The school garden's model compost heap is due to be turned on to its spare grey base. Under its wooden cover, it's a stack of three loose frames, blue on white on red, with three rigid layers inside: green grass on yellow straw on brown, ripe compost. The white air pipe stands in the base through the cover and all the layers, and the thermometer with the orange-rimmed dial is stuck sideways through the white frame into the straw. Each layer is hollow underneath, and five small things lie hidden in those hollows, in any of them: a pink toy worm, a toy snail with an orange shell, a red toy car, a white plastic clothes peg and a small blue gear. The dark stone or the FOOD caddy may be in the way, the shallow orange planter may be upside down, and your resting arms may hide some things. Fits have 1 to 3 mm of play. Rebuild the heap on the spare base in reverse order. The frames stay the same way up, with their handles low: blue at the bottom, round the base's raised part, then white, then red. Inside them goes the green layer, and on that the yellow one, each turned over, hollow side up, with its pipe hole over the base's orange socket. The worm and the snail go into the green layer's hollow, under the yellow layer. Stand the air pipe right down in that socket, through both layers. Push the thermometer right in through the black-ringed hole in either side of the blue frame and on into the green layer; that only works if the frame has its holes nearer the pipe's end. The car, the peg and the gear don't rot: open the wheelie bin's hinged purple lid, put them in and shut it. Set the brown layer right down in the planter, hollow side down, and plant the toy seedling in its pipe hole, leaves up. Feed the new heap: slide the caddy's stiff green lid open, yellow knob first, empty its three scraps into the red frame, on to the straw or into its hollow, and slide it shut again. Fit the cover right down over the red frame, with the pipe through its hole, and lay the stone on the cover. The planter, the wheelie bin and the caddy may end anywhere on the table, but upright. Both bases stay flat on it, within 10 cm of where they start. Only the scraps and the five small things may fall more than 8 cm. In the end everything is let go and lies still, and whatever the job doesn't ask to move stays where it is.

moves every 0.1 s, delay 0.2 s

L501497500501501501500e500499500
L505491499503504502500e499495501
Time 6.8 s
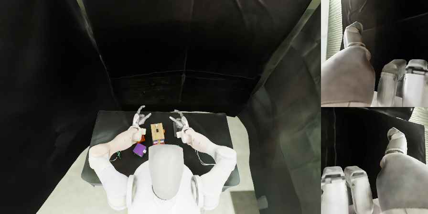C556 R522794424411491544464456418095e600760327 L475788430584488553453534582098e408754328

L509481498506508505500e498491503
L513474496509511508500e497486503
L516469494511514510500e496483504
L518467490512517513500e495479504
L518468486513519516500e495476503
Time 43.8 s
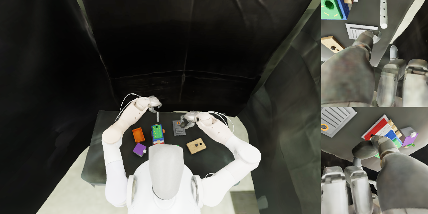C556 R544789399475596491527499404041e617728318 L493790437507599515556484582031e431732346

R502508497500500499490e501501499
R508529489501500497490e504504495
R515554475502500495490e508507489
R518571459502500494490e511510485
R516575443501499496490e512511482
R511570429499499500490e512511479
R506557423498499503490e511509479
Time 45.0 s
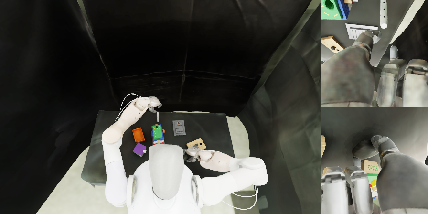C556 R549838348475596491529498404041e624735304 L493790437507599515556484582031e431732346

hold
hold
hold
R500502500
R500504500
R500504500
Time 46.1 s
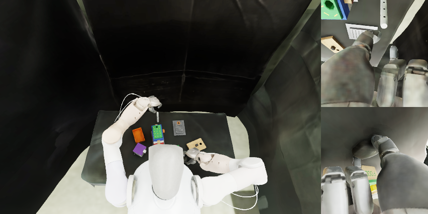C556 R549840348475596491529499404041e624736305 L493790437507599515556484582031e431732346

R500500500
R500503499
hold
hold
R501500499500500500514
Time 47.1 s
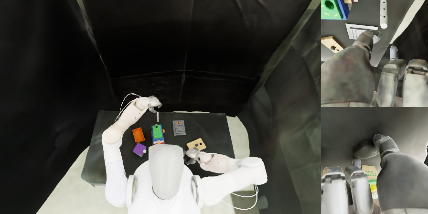C556 R550840348475596491528499404049e624736305 L493790437507599515556484582031e431732346

R501497499500500500505
R500494500
R500491501
R500489500
R500485500
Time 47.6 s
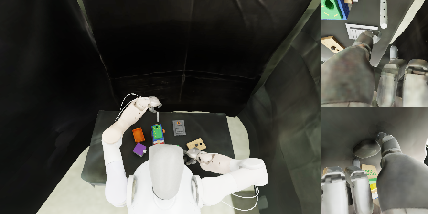C556 R550838348475596491528498404058e625735302 L493790437507599515556484582031e431732346

R500481501
R500477501
R500475501
R500485501
R500496501
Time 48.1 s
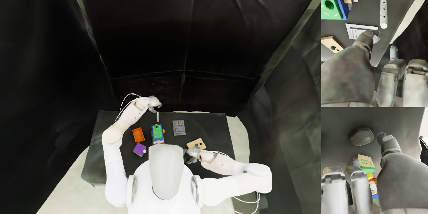C556 R550827348475596491528498404058e627734295 L493790437507599515556484582031e431732346

hold
hold
R497496505502496500500e499499504
R489488516506488497500e496497515
R478477529511479494500e492495528
R467467536515473492500e487494537
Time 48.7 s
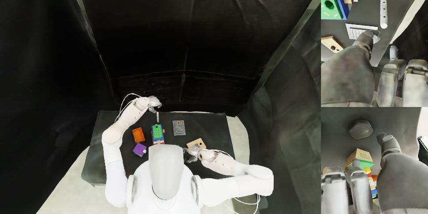C556 R548824351477597493536502407058e626733296 L493790437507599515556484582031e431732346

R459461537516471491500e483493541
R454457534516472491500e479494541
R454459527515476492500e478495537
R462466518512482494500e481496528
R476478509507489497500e488497517
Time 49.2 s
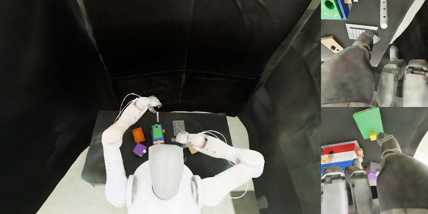C556 R529804371493599514577514438058e619730313 L493790437507599515556484582031e431732346

R491492503502496499500e495499506
hold
hold
hold
hold
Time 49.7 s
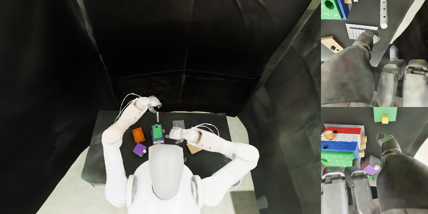C556 R523798374494598519583515447058e613728322 L493790437507599515556484582031e431732346

R496501503501498500500e497499504
R488504512504493499500e487497515
R477507523507487497500e474493528
R468509530510481495500e462490536
R461510531513477493500e452488538
R458509530514474492500e446487535
R459506527514474491500e444488528
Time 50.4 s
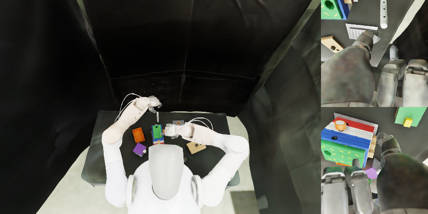C556 R511803387495594533595514474058e600725334 L493790437507599515556484582031e431732346

R463504523513476490500e447489521
R471501516510481491500e457491513
R482500509507488494500e474494507
R493500503503496498500e491498502
hold
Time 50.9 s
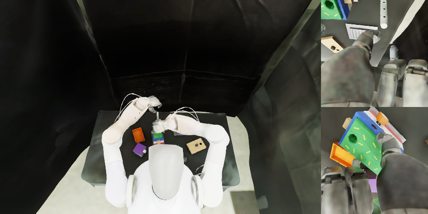C556 R496804400494587549599499513058e578720346 L493790437507599515556484582031e431732346

hold
hold
hold
R500502500500500500535
R500504500500500500535
R500505500500500500515
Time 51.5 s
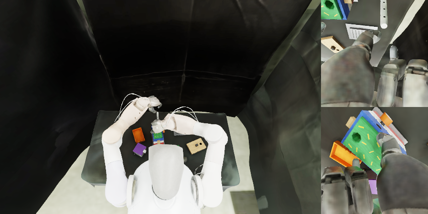C556 R495805400494587549599499513077e576719346 L493790437507599515556484582031e431732346

R500505500e488487500
R500506500e485485500
R500506501
R500507500
R500506500
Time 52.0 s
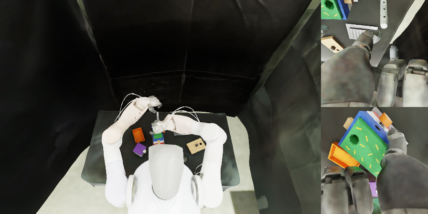C556 R496808400494587549599499513092e572717347 L493790437507599515556484582031e431732346

R499506500e489493500
R499506500e487492500
R499503500
R500504500
R500504500
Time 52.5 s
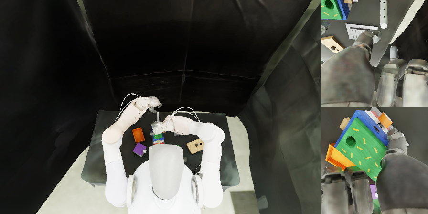C556 R496811400495587549599499513092e569716347 L493790437507599515556484582031e431732346

R500504500
R500503500e492495500
R499503499e491495500
R499503500
R500504500
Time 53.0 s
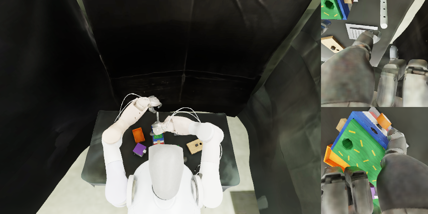C556 R496813400494587549599499513092e567716347 L493790437507599515556484582032e431732346

R500504500
R500504500
R499504499
R499504499
R500503500
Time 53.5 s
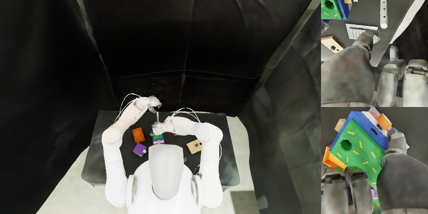C556 R495814400494587549599499513092e566716347 L493790437507599515556484582032e431732346

R500501500500500500460e495497500
R500500500500499500460e496497500
R499499500500499500460
R500500500500500500460
R500500500500500500460
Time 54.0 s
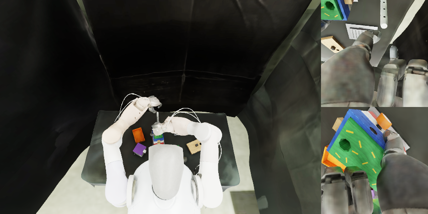C556 R496815400494587549599499514080e565716348 L493790437507599515556484582032e431732346

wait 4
R500499500
R500497500
R500495500
R500494500
R500491500
R500489500
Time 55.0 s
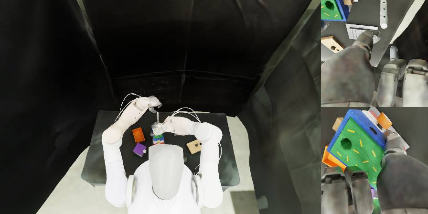C556 R495814400494587549599499514080e566715347 L493790437507599515556484582032e431732346

R500485501
R500481501
R500477501
R500475500
R504476502
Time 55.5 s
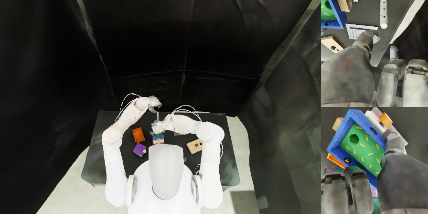C556 R495805400494587549599499514080e568710346 L493790437507599515556484582032e431732346

R508478504
R518475510
R527471516
R531469518
R531469517
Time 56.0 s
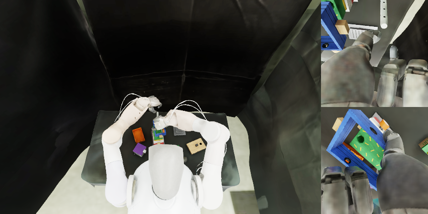C556 R503791404494587549599498514080e573703342 L493790437507599515556484582032e431732346

R518482510
R504495503e498494498
Re495495499
hold
hold
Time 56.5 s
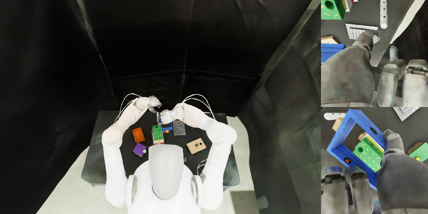C556 R511783408494587549599499514080e577700339 L493790437507599515556484582032e431732346

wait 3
R502504504e500504502
R508515514500502502490e501515507
R517531525500503503490e501528512
R527546531500503503490e501540514
R535558530500503501490e501548514
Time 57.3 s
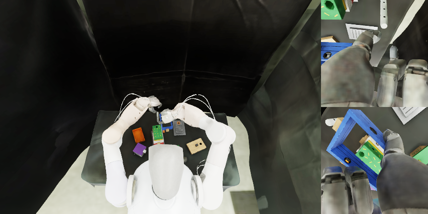C556 R515790414493586550599501512080e577707342 L493790437507599515556484582032e431732346

R543566525500504500490e501552510
R546567516499504499490e502550506
R544561507499502497490e502545502
R536549501499501497490e501535499
R522529498e501521499
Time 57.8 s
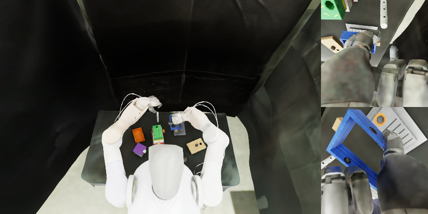C556 R538822425497586550600500506080e578729346 L493790437507599515556484582032e431732346

R508511499e501507499
R501502500
hold
hold
hold
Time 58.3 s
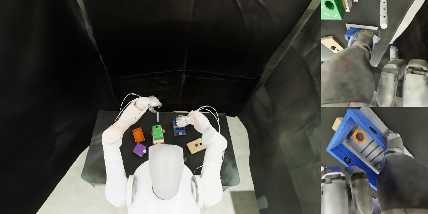C556 R543830424498587550600499505080e578737346 L493790437507599515556484582032e431732346

R500502499500501500490
R499503499500502500490
R500503500
R501504500
R500504499
R500504499
R500504500e494499502
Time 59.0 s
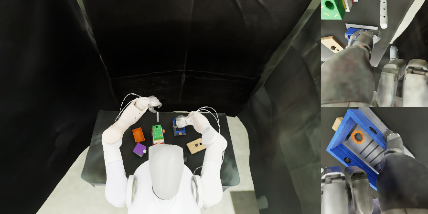C556 R543831424499587550600499503080e578737346 L493790437507599515556484582032e431732346

R500504500e493499502
R499503501
R500503500
R499504499
R500504500
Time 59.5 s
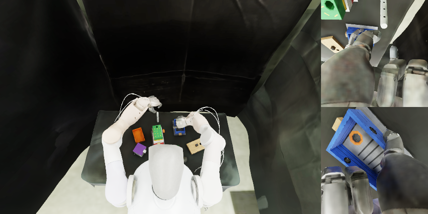C556 R543833424499587550600499503080e576738347 L493790437507599515556484582032e431732346

R500504500
R500504500
R500500500
R500500500
hold
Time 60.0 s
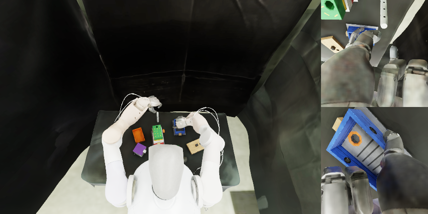C556 R543834424499587550600499503080e575740347 L493790437507599515556484582032e431732346

hold
hold
R500500500500500500514
R500499501500500500507
R500500502500500500510
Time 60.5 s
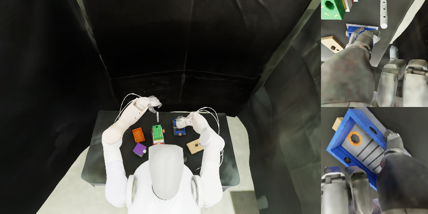C556 R543834424499587550600499503080e575740347 L493790437507599515556484582032e431732346

R500500503500500500506
R500499503500500500509
R500499504500500500507
R500497502
R499494500
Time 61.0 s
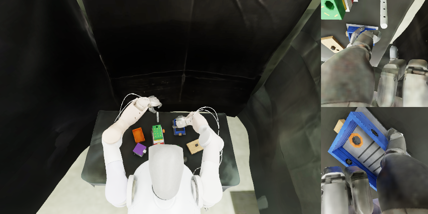C556 R543834426499587550600499503092e575740347 L493790437507599515556484582032e431732346

R500490501
R501487501
R501482502
R501478501
R501473501
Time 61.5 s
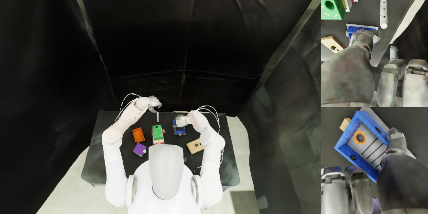C556 R543829426499587549600499504093e576736347 L493790437507599515556484582032e431732346

R501470502
R501482502
R501495501
hold
hold
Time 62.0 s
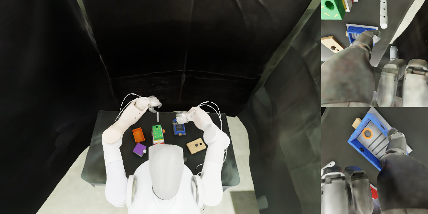C556 R543819426499587550600499504093e579728346 L493790437507599515556484582032e430732346

hold
L501500498502502502500e498498499
L504501495507508507500e497491499
L507503491513515513500e496483499
L508506484516521518500e494477498
L505512475516526519500e493473496
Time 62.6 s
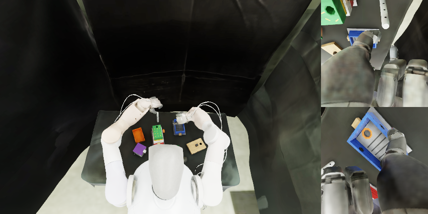C556 R543819426499587550600499504093e579728346 L496791434500597525567482572032e429728345

L500518466514528518500e492472494
L493521460510526515500e492473493
L490521458505524512500e493476492
L488518464502518509500e495481494
L492511478501510504500e497489496
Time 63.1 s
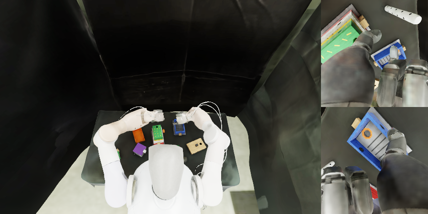C556 R543819426499587550600499503093e579728346 L494802414491587549596495527032e426716343

L496503493501504501500e498496498
hold
hold
hold
hold
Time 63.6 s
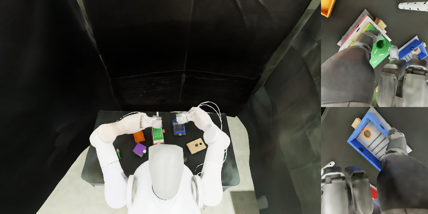C556 R543819426499587550600499503093e579728346 L492805409492586551598498518032e425712342

L500501500500500500540
L500503500500500500540
L500504500500500500536
L500504500500500500521
L500503500500500500510
L500503501e507496502
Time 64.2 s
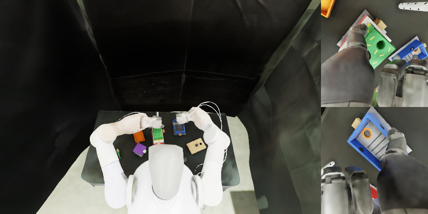C556 R543819426499587550600499503093e579728346 L492806409493586551598498518087e425712342

L501504500e508496502
L501503500
L500504500
L500505500
L500505500
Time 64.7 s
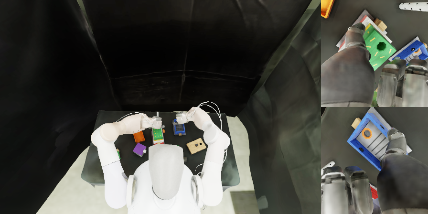C556 R543819426499587550600499503093e579728346 L492807409492586551598498518088e427712343

L500504500
L501503500
L501504500e506498502
L500505500e507497502
L500504500
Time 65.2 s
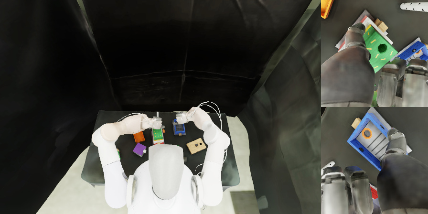C556 R543819426499587550600499503093e579728346 L492810409492586551598498518088e428712343

L500504500
L500503500
L500501499500500500460
L500501500500500500460
L500501500500500500460
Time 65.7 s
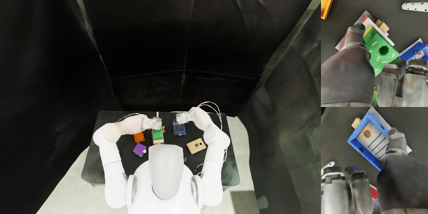C556 R543819426499587550600499503093e579728346 L492811409493586551598498518066e429712344

L500500499500500500460
L500500500500500500460
L500500500500500500460
hold
hold
